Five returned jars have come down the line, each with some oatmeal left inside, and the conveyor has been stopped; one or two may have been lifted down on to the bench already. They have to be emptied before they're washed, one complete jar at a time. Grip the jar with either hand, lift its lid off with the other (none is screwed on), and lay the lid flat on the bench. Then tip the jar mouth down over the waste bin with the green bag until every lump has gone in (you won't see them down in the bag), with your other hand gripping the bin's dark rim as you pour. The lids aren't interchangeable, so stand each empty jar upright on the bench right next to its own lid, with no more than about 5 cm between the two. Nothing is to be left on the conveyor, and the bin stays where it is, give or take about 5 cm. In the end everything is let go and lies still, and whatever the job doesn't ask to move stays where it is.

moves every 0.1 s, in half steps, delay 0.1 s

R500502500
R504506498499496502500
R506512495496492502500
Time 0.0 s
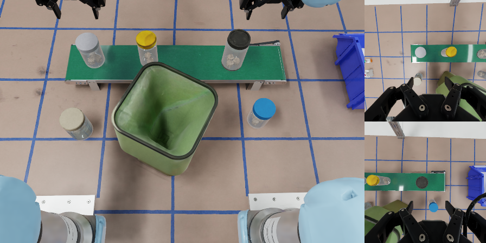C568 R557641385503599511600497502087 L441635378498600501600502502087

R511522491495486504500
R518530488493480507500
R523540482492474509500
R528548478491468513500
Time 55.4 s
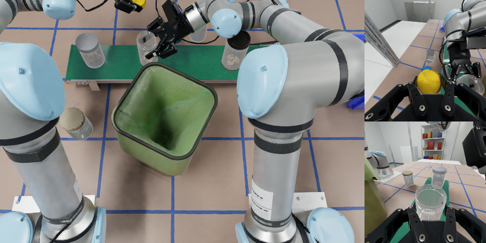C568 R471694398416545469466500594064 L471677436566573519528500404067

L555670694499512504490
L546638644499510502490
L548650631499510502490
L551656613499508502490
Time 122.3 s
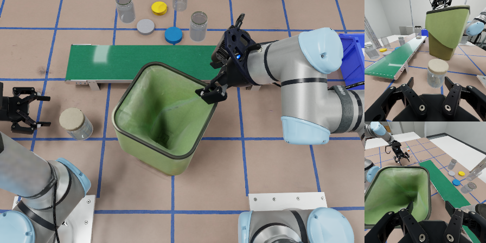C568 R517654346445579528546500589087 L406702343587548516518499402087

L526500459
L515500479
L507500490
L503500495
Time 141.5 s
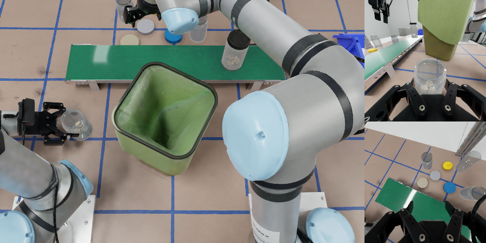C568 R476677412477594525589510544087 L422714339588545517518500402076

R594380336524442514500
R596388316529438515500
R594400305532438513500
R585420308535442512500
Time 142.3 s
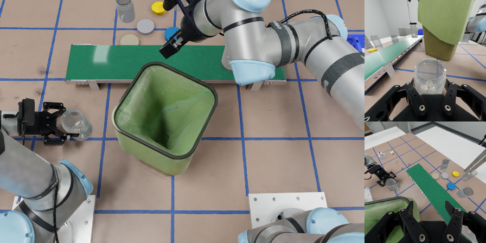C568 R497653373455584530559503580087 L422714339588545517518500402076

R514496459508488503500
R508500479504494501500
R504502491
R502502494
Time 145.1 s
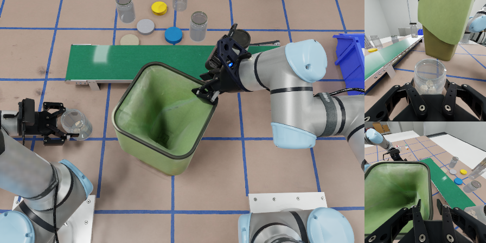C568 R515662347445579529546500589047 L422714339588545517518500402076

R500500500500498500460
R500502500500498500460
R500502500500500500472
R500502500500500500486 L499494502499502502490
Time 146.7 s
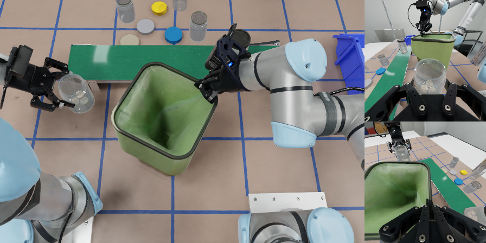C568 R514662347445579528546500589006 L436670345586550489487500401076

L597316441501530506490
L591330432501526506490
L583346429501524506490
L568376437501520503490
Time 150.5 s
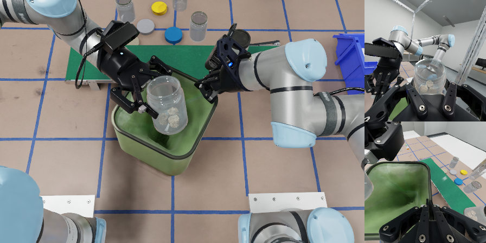C568 R514662347445579528546500589006 L499631316577514437442471423076

L501498498365476611490
L501498498363476614490
L501500498359474616490
L499500497356474619490
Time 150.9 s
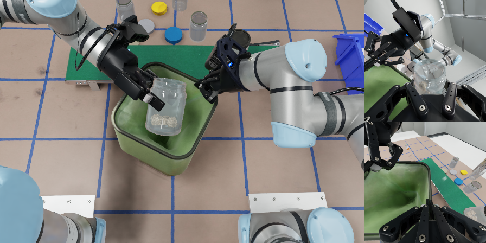C568 R514662347445579528546500589006 L499631316576514437473418450076

L499500497352474622490
L499500497350474625490
L501498498346472627490
L501498498344472630490
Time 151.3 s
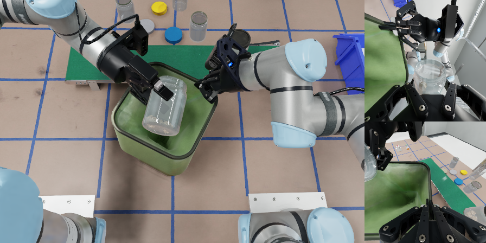C568 R514662347445579528546500589006 L499631316577514437517401500076

L501498498340472632490
L501498498339472634490
L501498498335470636490
L501498498365476611490
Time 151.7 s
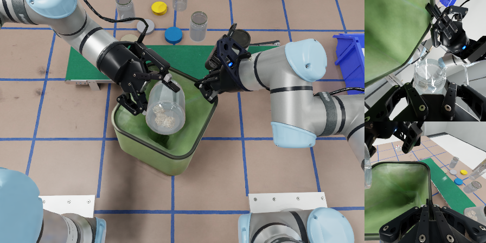C568 R514662347445579528546500589006 L499631316576514437553432550076

L501500498397482585490
L500500500427488559490
L500500500459494535490
L500498500477496518490
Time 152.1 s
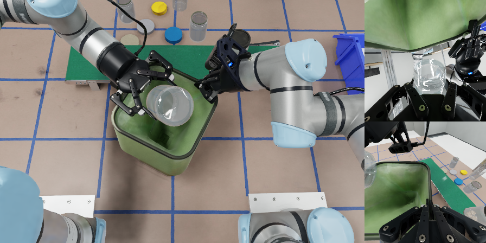C568 R514662347445579528546500589006 L499631316576514437564483574076

L501498498490498508490
hold
hold
hold
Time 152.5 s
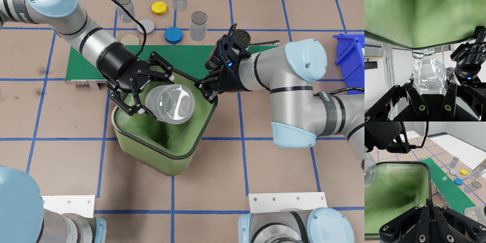C568 R514662347445579528546500589006 L499631316576514437564492576076

hold
hold
hold
hold
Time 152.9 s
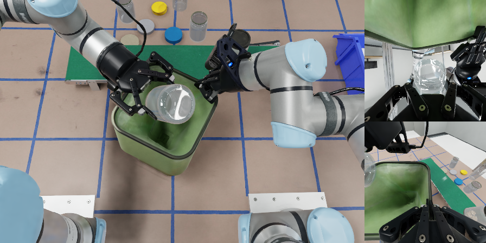C568 R514662347445579528546500589006 L499631316577513437564492576076

hold
hold
hold
hold
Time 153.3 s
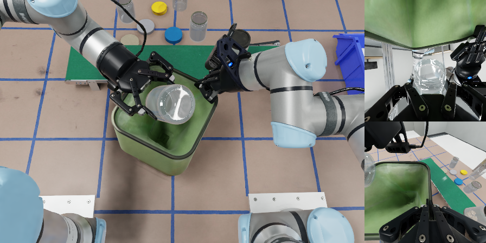C568 R514662347445579528546500589006 L499631315577513437564491576076

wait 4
L498500506503500499490
L496502519508502496490
L491504540518502491490
L487508569530502484490
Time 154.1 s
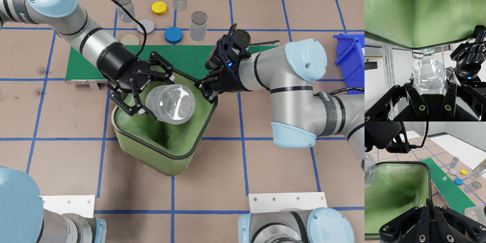C568 R514662347445579528546500589006 L499631316576514437564490576076

L479512597542502478490
L469516625555502473490
L461522651566504468490
L450528674578506464490
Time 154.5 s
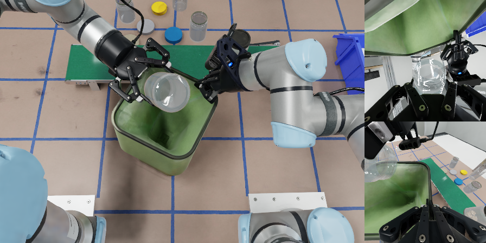C568 R514662347445579528546500589006 L497632326577517439563473573076

L439534694588508461490
L428540708596510460490
L415546721602514459490
L404552730606516459490
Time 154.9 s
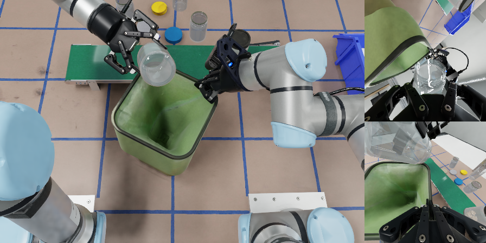C568 R514662347445579528546500589006 L490636348579525444558441556076

L391560734611520460490
L412548680585516472490
L406552678587516473490
L397556680588518476490
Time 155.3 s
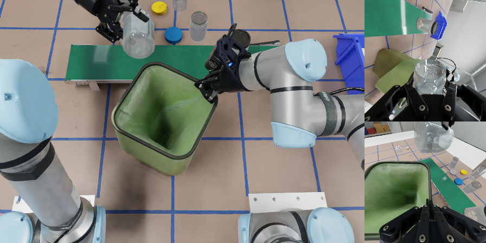C568 R514662347445579528546500589006 L479642374580535452549416521076

L382562691595522476490
L369568699601526477490
L362570696601528480490
L360572685598528485490
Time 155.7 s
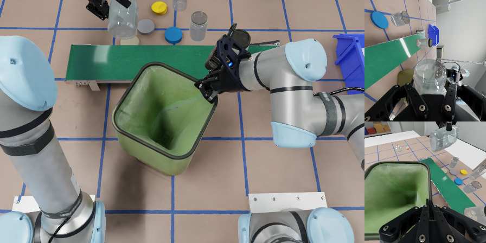C568 R514662347445579528546500589006 L466649396581544460541410484076

L363570670591528488490
L370566653585526490490
L382558632573524492490
L396550611564520496490
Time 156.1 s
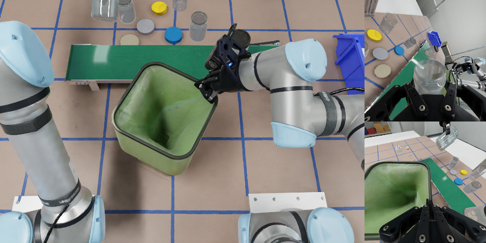C568 R514662347445579528546500589006 L450658417579553470531422446076

L415542587550516498490
L437530563537512499490
L457520541523508499490
L474512523513506499490
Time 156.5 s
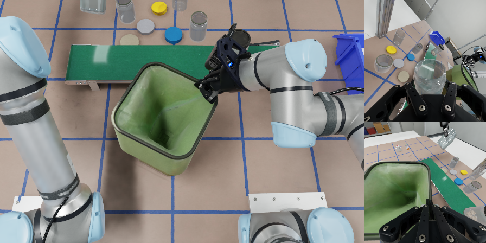C568 R514662347445579528546500589006 L440663428578558476526435428076

L486506513507504500490
L493504507
L495502504
L498502503
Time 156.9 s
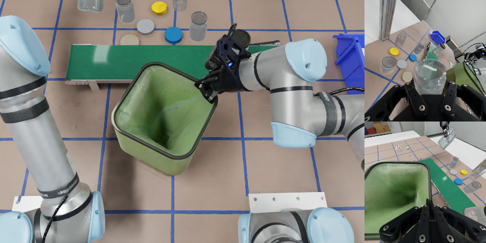C568 R514662347445579528546500589006 L437664430578558477524438425076

hold
hold
L498512506504500498490
L496544517516504491490
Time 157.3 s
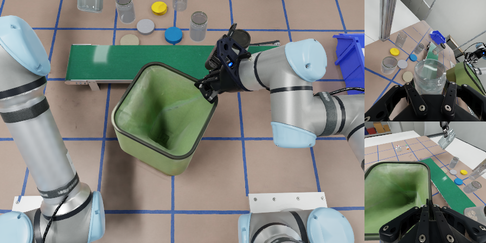C568 R514662347445579528546500589006 L437664430578559477524439425076

L492590533533508484490
L490640546550514477490
L488684552568518472490
L489712551580520468490
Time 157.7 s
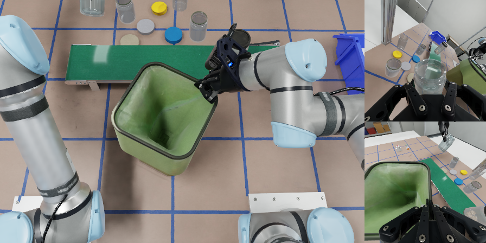C568 R514662347445579528546500589006 L436673434580557482519447417076

L490722539588520468490
L493712527588520471490
L496684512580516475490
L498640503563512483490
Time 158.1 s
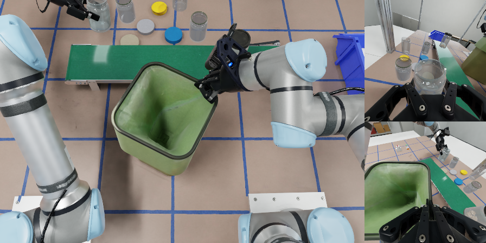C568 R514662347445579528546500589006 L435698440586550493506477403076

L501592498542508488490
L501552496525504493490
L502526497512502496490
L502512497507500497490
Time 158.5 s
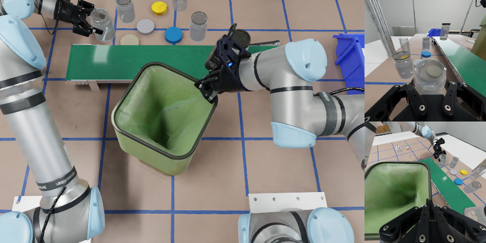C568 R514662347445579528546500589006 L434712440589546500501498400076

L501506498
hold
hold
hold
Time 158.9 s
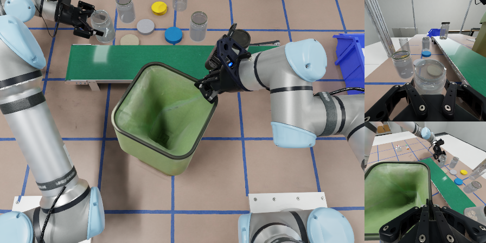C568 R514662347445579528546500589006 L434713440589545501501500400076

hold
R501500498500500500540 L500498500499500502514
R501500498500500500540 L500496500499500502512
R501498498500500500540 L497494501499500502512
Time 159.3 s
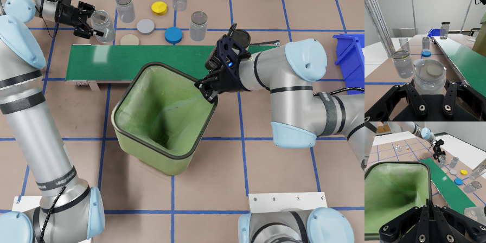C568 R514662347445579528546500589006 L434713440589545501501500400076

R501496498500500500540 L497494501500500500512
R504488498500500500540 L490484500500500500510
R506478499500500500540 L484476501
R507468497500500500540 L477468501
